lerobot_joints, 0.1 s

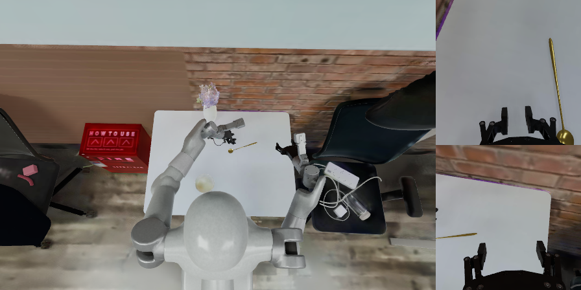R joints -5 13 25 -117 -15 54 53, 463 -325 166, 78 21 -58, 26 -96 0, 71. L joints -50 -1 50 -44 2 34 -49, 546 -70 28, 20 -53 -82, -94 -35 0, 25. Camera 47 7 1317, 33 1 -94, 2 -100 0
{"right_j1.pos": -4.8, "right_j2.pos": 12.9, "right_j3.pos": 24.7, "right_j4.pos": -116.5, "right_j5.pos": -15.4, "right_j6.pos": 54.3, "right_j7.pos": 52.7, "right_grip.pos": 100, "left_j1.pos": -50.4, "left_j2.pos": -0.7, "left_j3.pos": 50.3, "left_j4.pos": -43.9, "left_j5.pos": 1.6, "left_j6.pos": 34.5, "left_j7.pos": -48.5, "left_grip.pos": 35}

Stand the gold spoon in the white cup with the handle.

{"right_j1.pos": -4.8, "right_j2.pos": 12.9, "right_j3.pos": 24.7, "right_j4.pos": -116.5, "right_j5.pos": -15.4, "right_j6.pos": 54.3, "right_j7.pos": 52.7, "right_grip.pos": 100, "left_j1.pos": -49.0, "left_j2.pos": -2.7, "left_j3.pos": 50.7, "left_j4.pos": -46.9, "left_j5.pos": 1.7, "left_j6.pos": 37.7, "left_j7.pos": -46.9, "left_grip.pos": 34}
